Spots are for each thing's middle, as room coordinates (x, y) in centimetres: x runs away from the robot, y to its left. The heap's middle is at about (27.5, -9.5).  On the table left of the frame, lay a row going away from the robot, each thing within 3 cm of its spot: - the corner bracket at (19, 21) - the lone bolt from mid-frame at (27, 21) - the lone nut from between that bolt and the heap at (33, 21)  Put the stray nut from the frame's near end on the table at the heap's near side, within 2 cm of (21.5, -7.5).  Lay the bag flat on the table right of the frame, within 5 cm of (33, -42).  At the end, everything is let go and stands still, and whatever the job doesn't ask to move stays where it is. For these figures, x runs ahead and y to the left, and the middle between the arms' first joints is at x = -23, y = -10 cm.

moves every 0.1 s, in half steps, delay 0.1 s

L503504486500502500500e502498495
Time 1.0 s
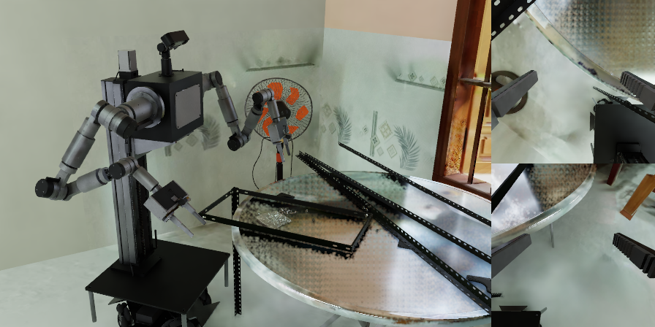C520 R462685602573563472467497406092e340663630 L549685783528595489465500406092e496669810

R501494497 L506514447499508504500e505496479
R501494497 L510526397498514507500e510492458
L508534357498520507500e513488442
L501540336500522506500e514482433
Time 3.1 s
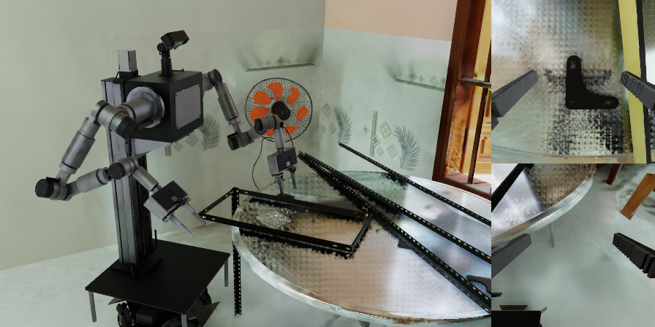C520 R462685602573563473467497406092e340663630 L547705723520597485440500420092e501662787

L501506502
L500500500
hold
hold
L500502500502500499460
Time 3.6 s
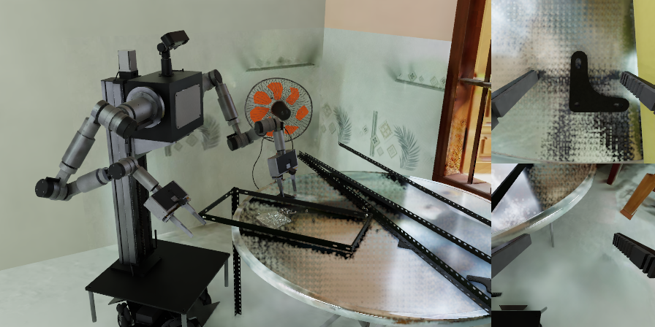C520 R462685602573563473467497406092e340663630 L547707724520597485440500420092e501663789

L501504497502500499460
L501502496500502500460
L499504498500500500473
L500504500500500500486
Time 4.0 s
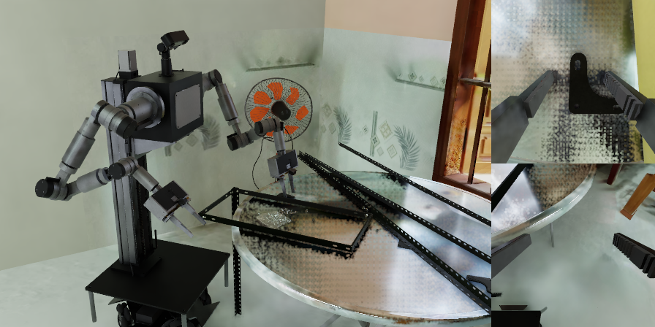C520 R462685602573563473467497406092e340663630 L548707724520597485440500420051e501663788

L500504500502500499495
L500506500
L500506500
L500504500
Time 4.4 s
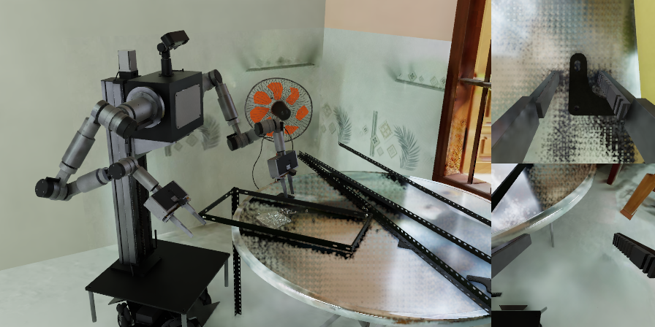C520 R462685602573563473467497406092e340663630 L548708724520597485439501420043e500663788

L500504500
L501506502
L500500500
L500500500
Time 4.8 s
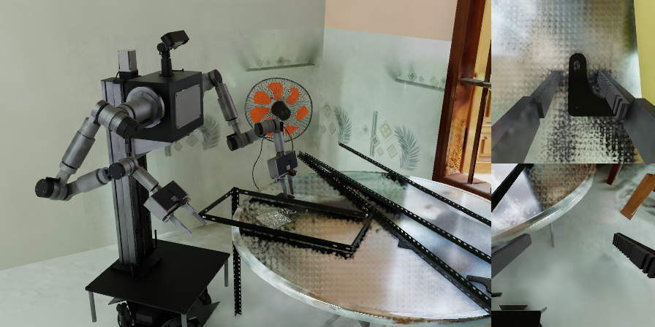C520 R462685602573563473467497406092e340663630 L548708724520597485439501421042e500663788

L501500502
L499498503
hold
L500502500500500500493
L500504500500500500493
L498502501500500500469
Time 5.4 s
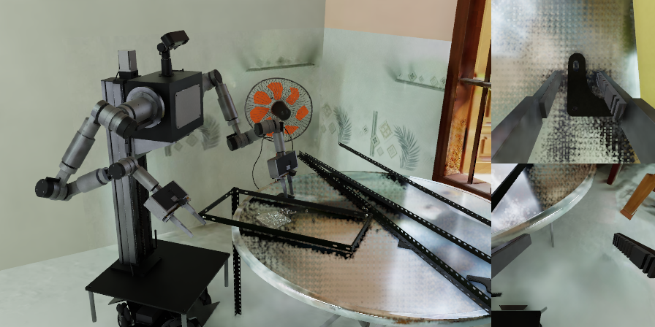C520 R462685602573563473467497406092e340663630 L548708723520597485439500421038e500663788

L500500500500500500472
L500502500500500500482
L500500500500500500490
L500500500500500500490
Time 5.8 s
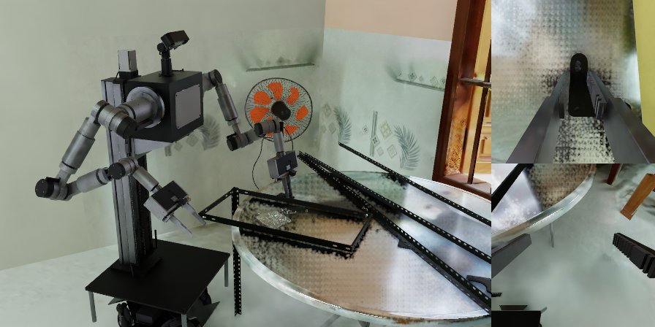C520 R462685602573563473467497406092e340663630 L548708723520597485439500420019e500663788

L500500500500500500490
L500486500
L500470500
L502468510
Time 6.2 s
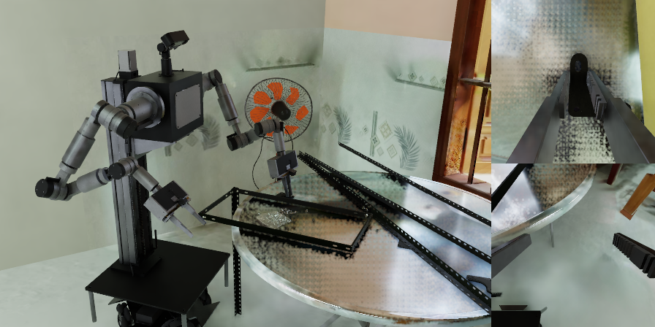C520 R462685602573563473467497406092e340663630 L548707724520597486439501420019e501663788

L505472519
L503486514
L501496504
hold
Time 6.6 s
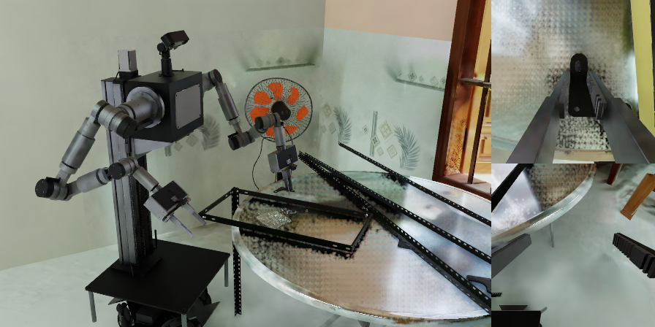C520 R462685602573563473467497406092e340663630 L548702726520597486440501420019e502662790

hold
L509510543499500503490e499512532
L531520644498500505490e491530605
L543516720499498503490e483534655
L532502688503498497490e481520630
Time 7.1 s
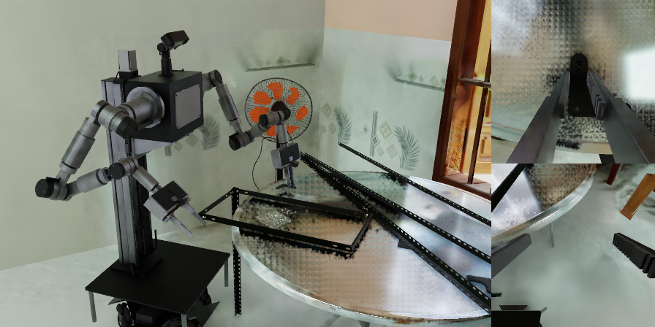C520 R462685602573563473467497406092e340663630 L553704746519597484439498421019e501665800

L511498583e489506559
L501502515
hold
hold
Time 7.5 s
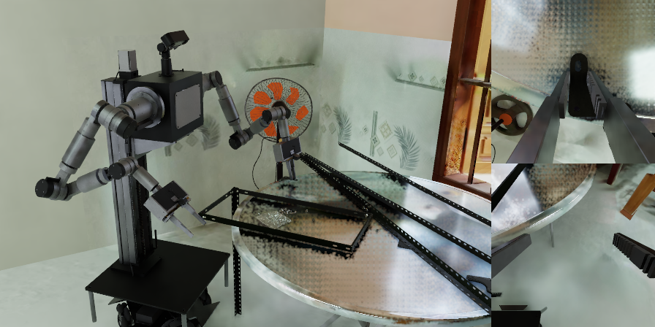C520 R462685602573563473467497406092e340663630 L555704763520597486440501420019e499667815

hold
L500500500
L501502502497500499490
L501512502
L498522501
L497518499
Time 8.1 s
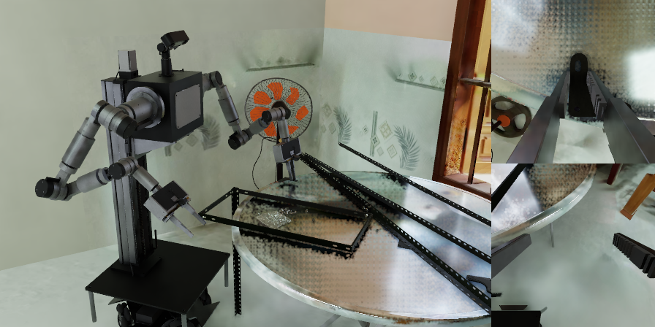C520 R462685602573563473467497406092e340663630 L555705763520597484440500420019e498668815

L500510500
L501504502500502500514
L501502502500502500514
L500500500500500500508
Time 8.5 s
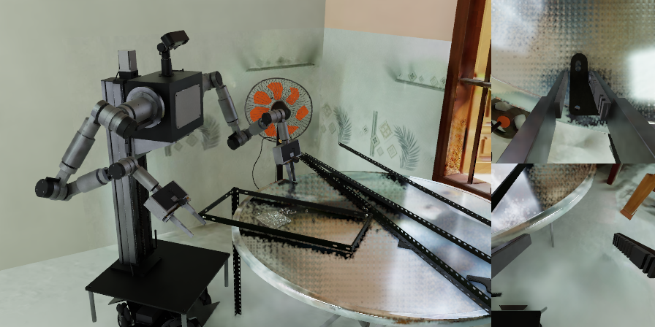C520 R462685602573563473467497406092e340663630 L555707763520597484439500421028e497669816

hold
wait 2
L500486500
L500470500
L505454473494502496500
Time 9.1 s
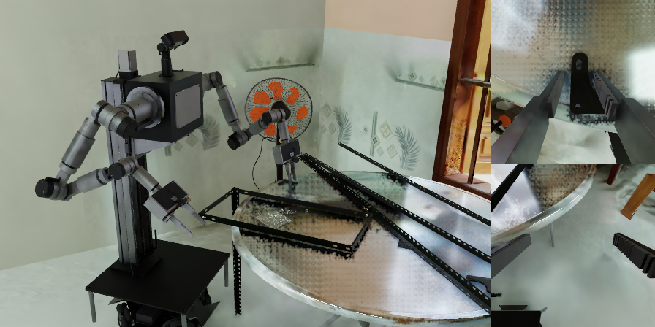C520 R462685602573563473467497406092e340663630 L555706764520597485439500421032e498668815

L507444449490504489500
L510440426489506487500
L511440413489506487500
L511438407489506487500
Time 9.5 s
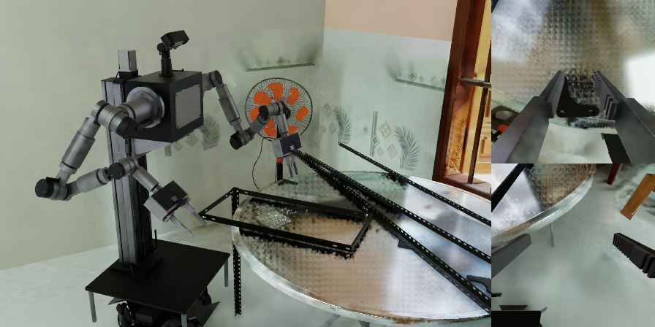C520 R462685602573563473467497406092e340663630 L556694752526594478436499423032e502666809

L509440407490506489500
L506464447494504494500
L503490484
L500500500
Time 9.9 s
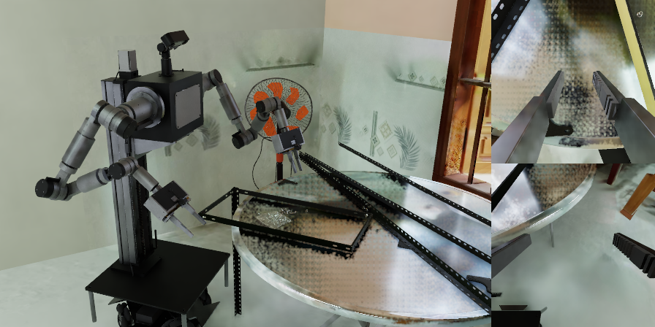C520 R462685602573563473467497406092e340663630 L558685737531590471434499425032e505662800

hold
hold
L502502495e499500496
L508504480497498499500e498498488
L518508462496496499500e498496477
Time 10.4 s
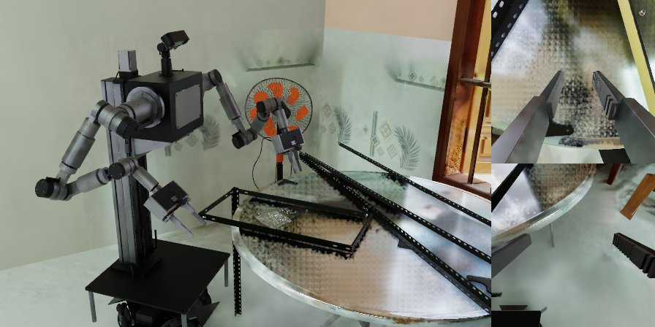C520 R462685602573563473467497406092e340663630 L558685737531590471434499425032e505662799

L525514444496494499500e500492464
L529518428494494500500e499490456
L531520414493496498500e498486448
L532520406493496498500e496482442
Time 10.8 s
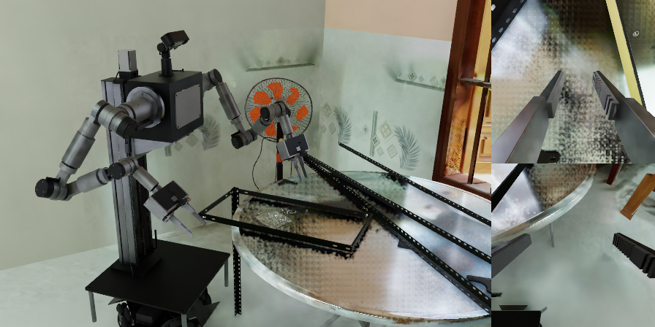C520 R462685602573563473467497406092e340663630 L564689724533589469437496422032e504661791

L529522398494496496500e494478436
L525524393494498496500e492476435
L518524391495502493500e489472434
L510522392495502493500e487470435
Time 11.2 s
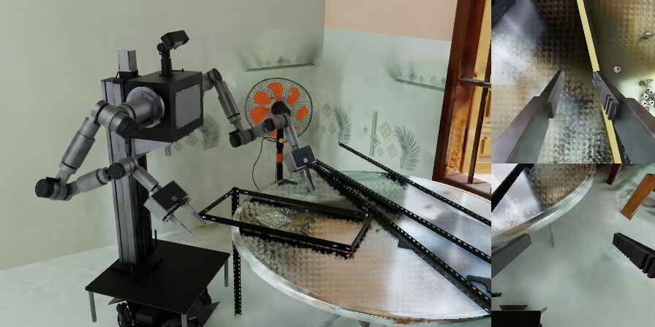C520 R462685602573563473467497406092e340663630 L570695702536587466438495421032e503656778

L503520395497504492500e486468437
L496516401497508492500e485466442
L488514409497510491500e484468449
L483512417499510492500e484470455
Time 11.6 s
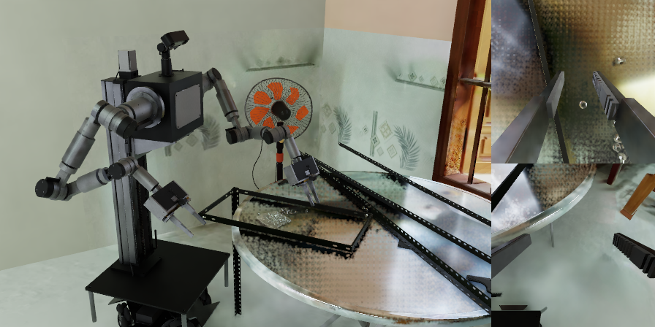C520 R462685602573563473467497406092e340663630 L570699681539584463435497424032e500649766

L481510428500508494500e485470459
L482504443498508494500e487478469
L485504459498506494500e491486480
L491502476e495490487
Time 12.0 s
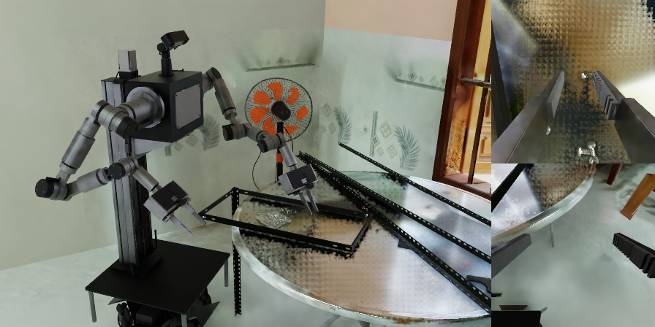C520 R462685602573563473467497406092e340663630 L567702668541582460431499428032e497644758

L497500491e498494494
hold
hold
hold
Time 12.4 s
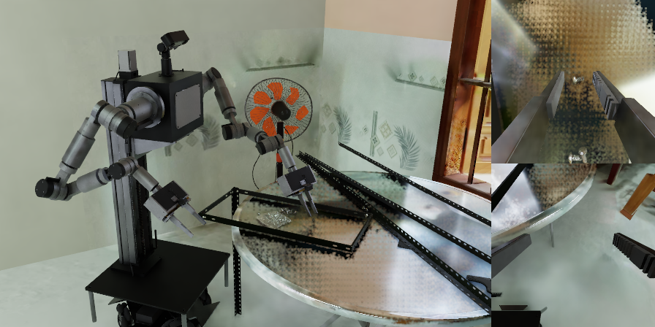C520 R462685602573563473467497406092e340663630 L566702665542581459430500429032e497643757

hold
L503512497500502500500
L505522492
L504514494
L501512497
L500520500
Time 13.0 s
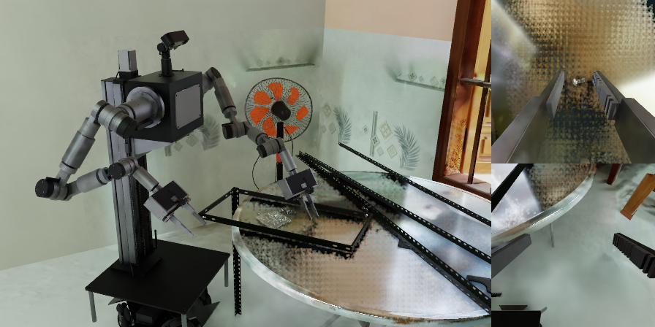C520 R462685602573563473467497406092e340663630 L567705664541581459429500429032e497641756

L500516500
L500508500e513496506
L500504500500502500475e513496506
L501502502502500499475
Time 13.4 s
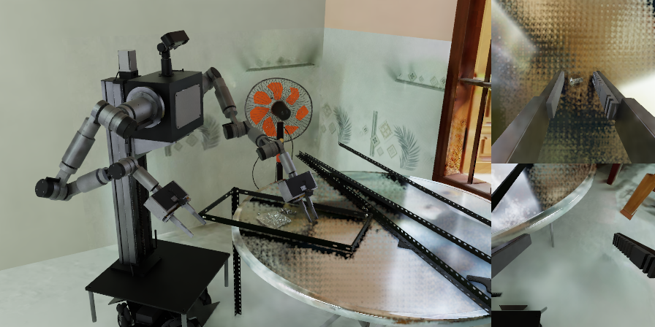C520 R462685602573563473467497406092e340663630 L567707664541581459429500429027e498641756

L500500500500500500485
L501500502500500500493
L498502501500500500493
L500500500500500500493
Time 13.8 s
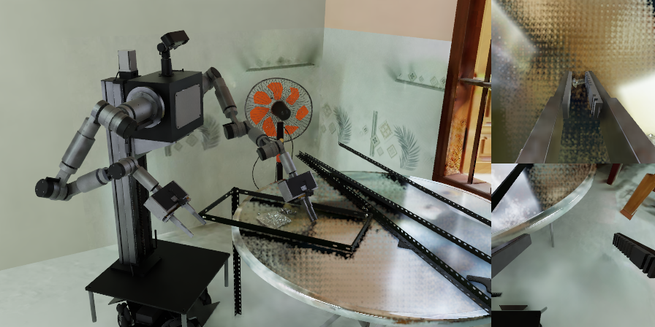C520 R462685602573563473467497406092e340663630 L567707664541581458429500430015e499641757

L500484500
L500470500
L502458516500484500490
L501450533500468500490
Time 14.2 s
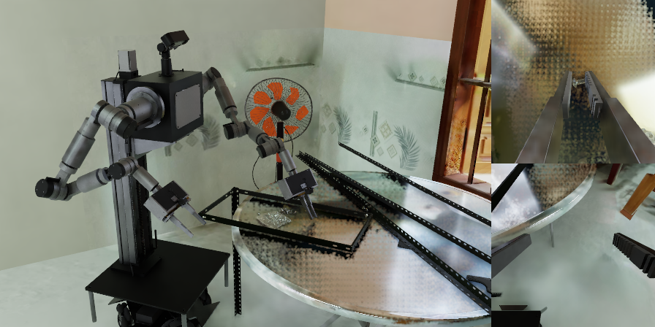C520 R462685602573563473467497406092e340663630 L567703665542581460431500428015e498641757

L501450538502464499490
L501448538500464500490e501494496
L499468522500480500490e507496502
L500492506
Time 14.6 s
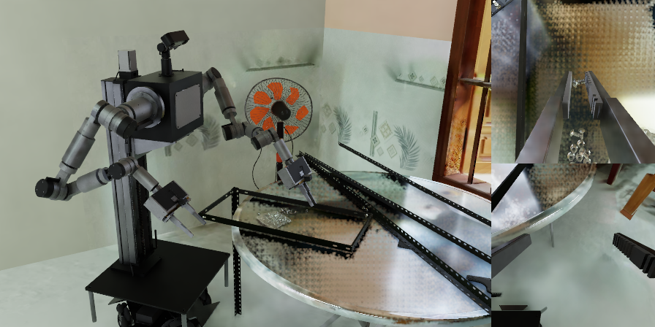C520 R462685602573563473467497406092e340663630 L567693672550581471450500413015e497642756

hold
hold
hold
L506504517500492500490e498508505
L519514563499472503490e491528516
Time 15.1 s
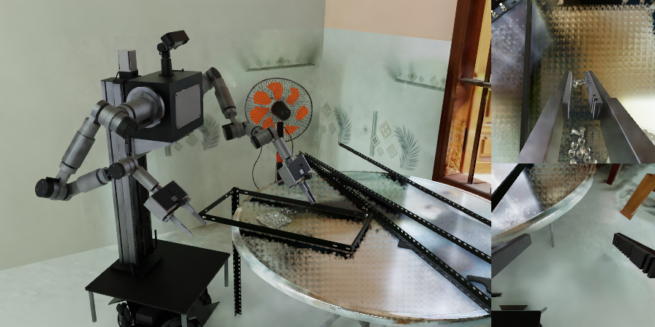C520 R462685602573563473467497406092e340663630 L567692673551581472452500412015e497643757

L530528630499448504490e482552532
L533538692500426506490e473568544
L523544740499408504490e463574551
L501540763503402501490e456572554
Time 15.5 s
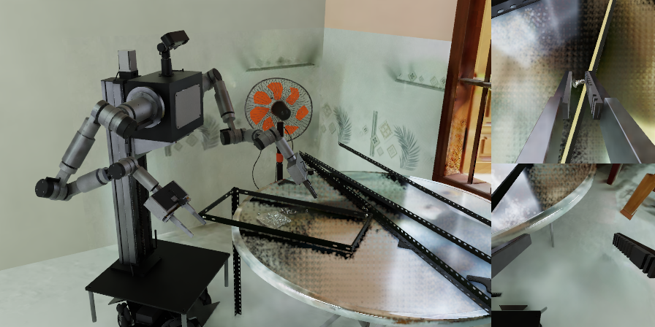C520 R462685602573563473467497406092e340663630 L573698704556583495495498400015e493653763

L478532757506406498490e457562552
L464520713505422496490e462548543
L469512632504452499490e474530528
L487506552502482499490e489512510
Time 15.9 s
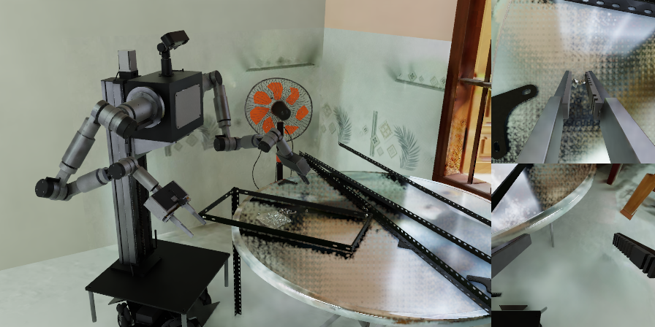C520 R462685602573563473467497406092e340663630 L569704752548582531554500416015e486664773

L497502510
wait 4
L500502500
L500512500
L500520500
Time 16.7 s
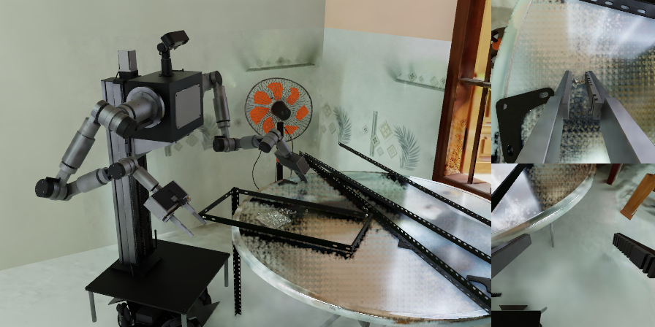C520 R462685602573563473467497406092e340663630 L568704755547582533558500418015e484666774

L500516500
L500512500
L500506500500500500514
L500502500502500499514
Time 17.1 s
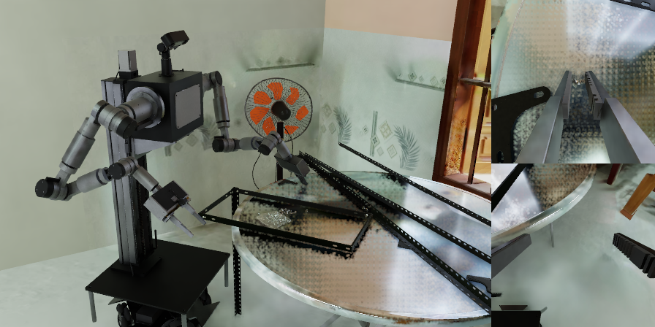C520 R462685602573563473467497406092e340663630 L568707755548582533558499418017e484666774

L500500500500500500509
hold
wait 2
L500486500
L500470500
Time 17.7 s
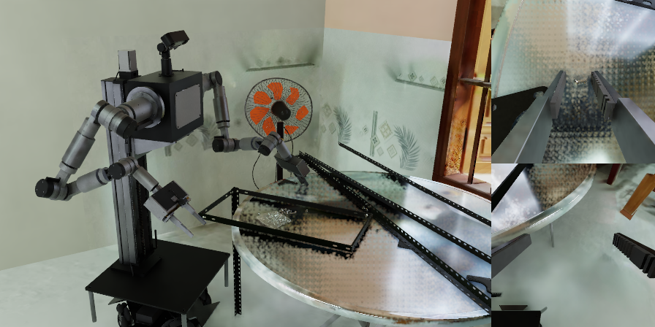C520 R462685602573563473467497406092e340663630 L568707755547582533558500418028e484666774

L499446467500516500500
L497428433500532500500
L498454454500520500500
L500488487
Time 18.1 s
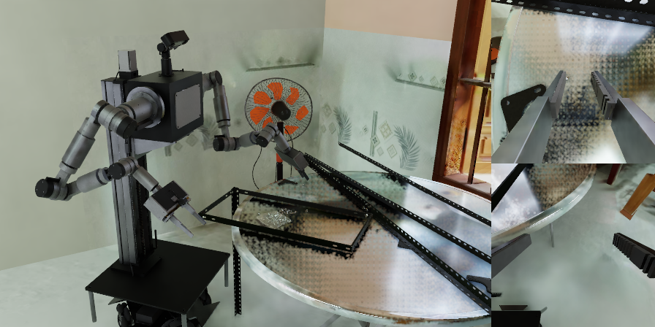C520 R462685602573563473467497406092e340663630 L568696747551581527547500411028e485664772

hold
hold
hold
L504500469499512498500e501498497
L514502391497538499500e512484487
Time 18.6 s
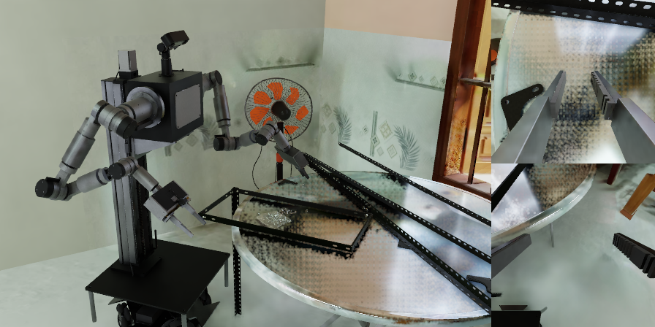C520 R462685602573563473467497406092e340663630 L568695746552581526544500410028e486663770

L511504307497566499500e526466472
L494506264497580499500e533454463
L472512274500578500500e531450461
L462512323502562499500e526454465
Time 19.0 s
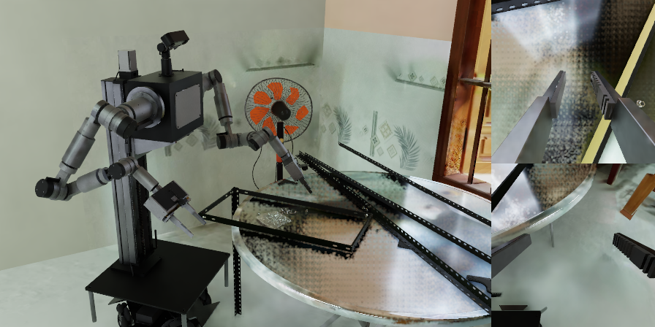C520 R462685602573563473467497406092e340663630 L568697706558581498498499400028e490657766

L471508396502538499500e515468477
L488502462500514500500e505486490
L499498492
hold
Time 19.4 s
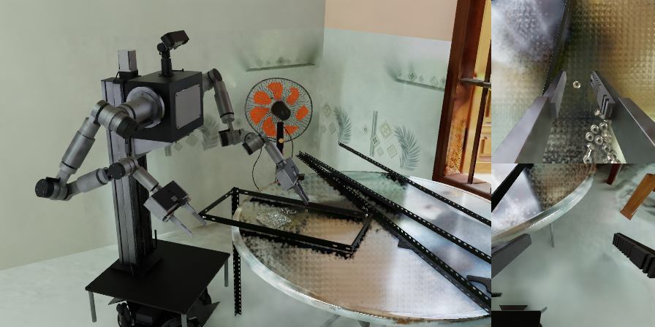C520 R462685602573563473467497406092e340663630 L563698687556581484474499403028e493652761

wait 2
L498512501
L499524503503500501500
L499528503
L500528500
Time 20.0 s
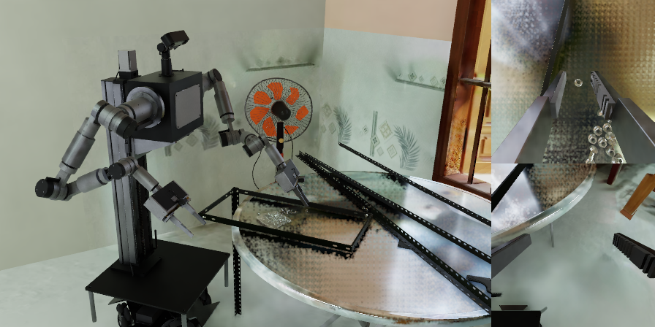C520 R462685602573563473467497406092e340663630 L563702687556582485474500403028e493652762

L499528498
L500524500
L500514500
L500508500
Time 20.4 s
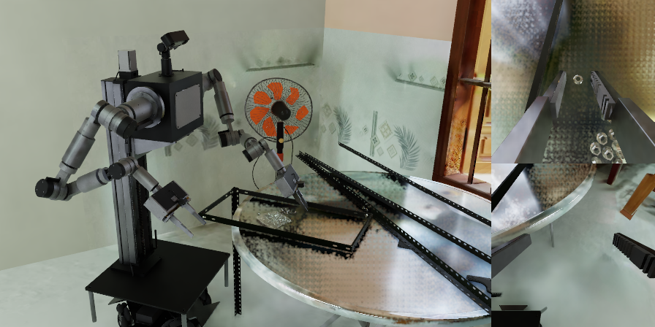C520 R462685602573563473467497406092e340663630 L563707687556582485474500403028e493653762

L500504500500500500478e509500507
L500502500498500501478e508498505
L500502500500500500487
L500502500500500500495
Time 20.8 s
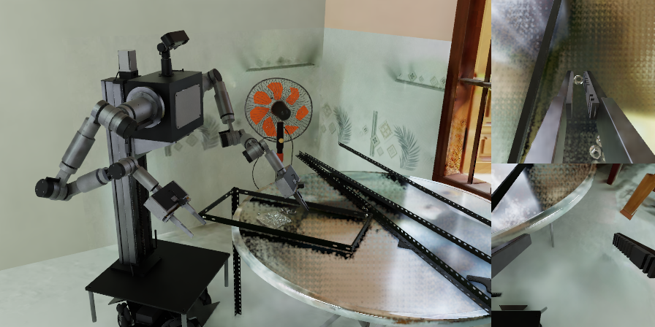C520 R462685602573563473467497406092e340663630 L563707686556581485474500403011e493653763

L500500500500500500495
L500500500500500500495
L500484500
L500470500
L508446523500484500490
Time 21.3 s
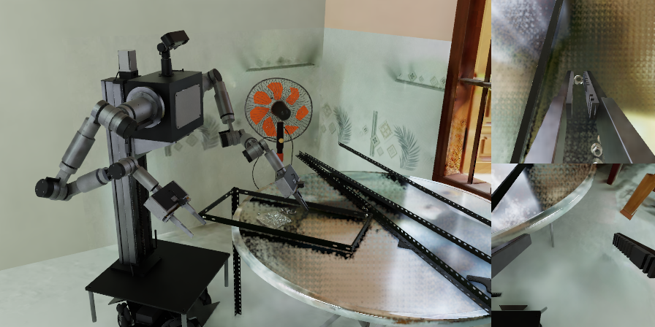C520 R462685602573563473467497406092e340663630 L563706687556582485474500403011e494652762

L514428546500468500490
L510454528500480500490
L504486505
hold
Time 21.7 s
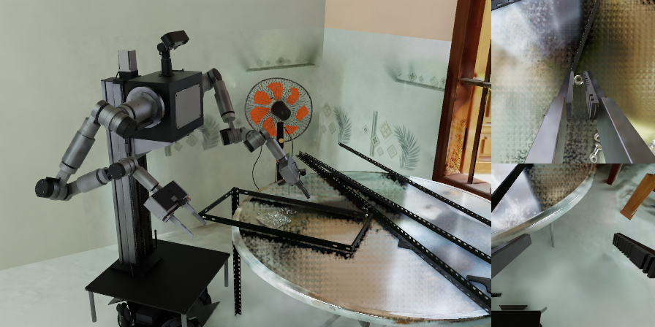C520 R462685602573563473467497406092e340663630 L565696693557582493488500401011e495650761

hold
hold
L529516564498480501490e507518525
L585544718499436503490e518554581
L609552845503406501490e521572624
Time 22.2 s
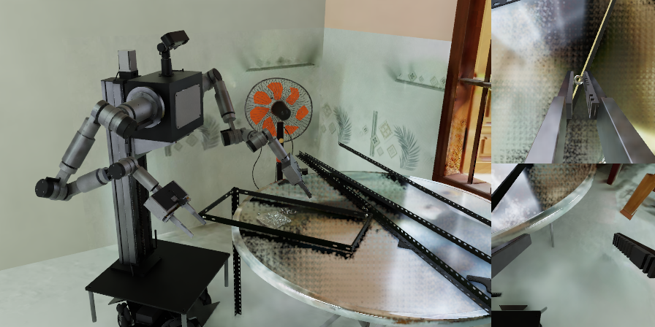C520 R462685602573563473467497406092e340663630 L570698705557582499501498400011e495652764

L559528723504442499490e511544579
L525510635503466497490e503524550
L514502574499480498490e501512527
L505502530500492500490
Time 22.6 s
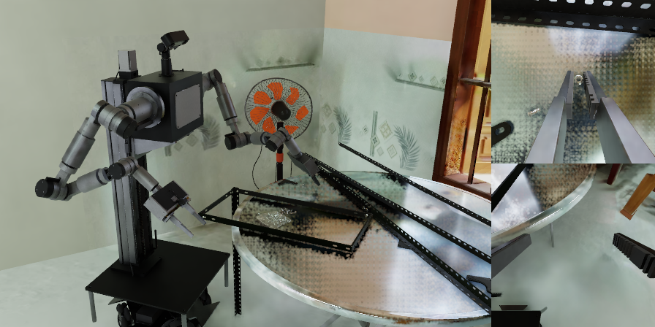C520 R462685602573563473467497406092e340663630 L582703748553582524541500409011e498661780

L500500500
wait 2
L502502499
L502504499501500497490
L500512500
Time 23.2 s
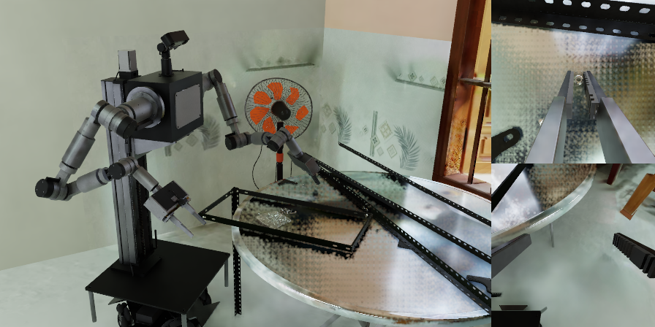C520 R462685602573563473467497406092e340663630 L582704750552582525543500410011e498661781

L500522500
L500518500
L500510500
L500504500500500500514
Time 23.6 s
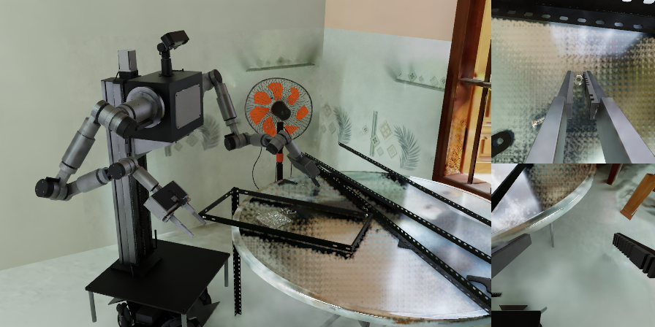C520 R462685602573563473467497406092e340663630 L582707750553581524543499409011e497662781

L500502500500500500514
L500500500500500500509
hold
hold
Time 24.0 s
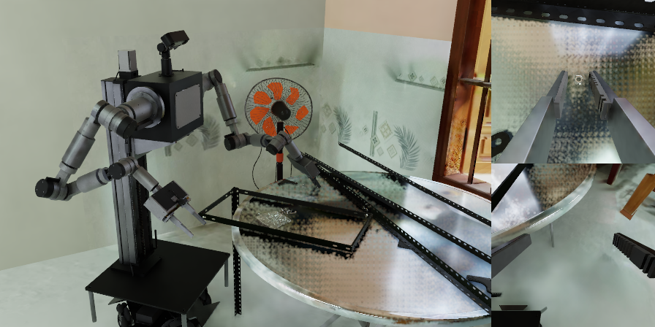C520 R462685602573563473467497406092e340663630 L582707750553581524542499409024e497662781

hold
L500486500
L500470500
L492442495
L480420490
L474430486
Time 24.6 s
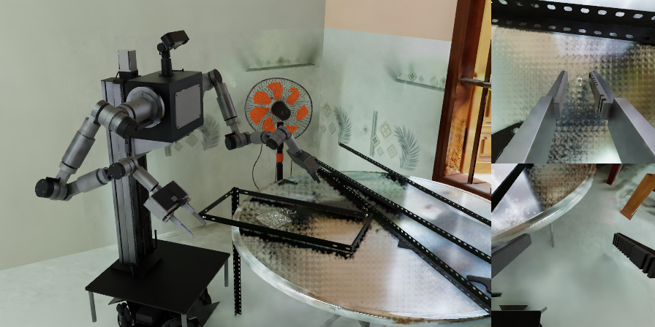C520 R462685602573563473467497406092e340663630 L581699750553581525543500410024e498661780

L471448485
L482474492
L497492497
hold
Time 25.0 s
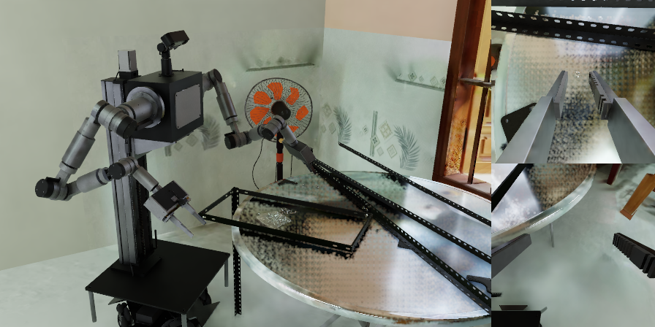C520 R462685602573563473467497406092e341663630 L576689747553581524543499410024e498659777

hold
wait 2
R518482526505510507460
R533462552512520515460
R545446560514524514460
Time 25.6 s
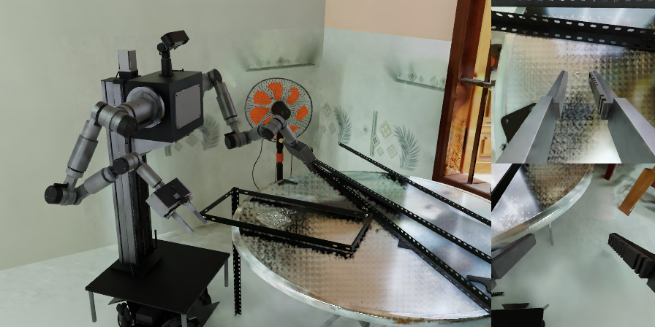C520 R463683605568567470462497407076e355669633 L576689747553581524543499410024e498659777

R545446560513524512460
R546444562513524512472
R546446564513524512485
R531466538508512505495
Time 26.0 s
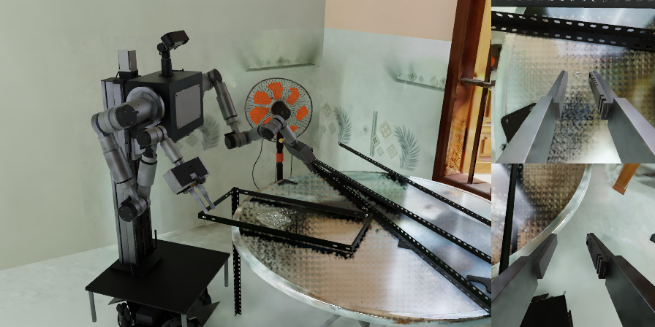C520 R472673618554577466446500416032e407679642 L576689747553581524543499410024e498659777

R510488511
hold
hold
hold
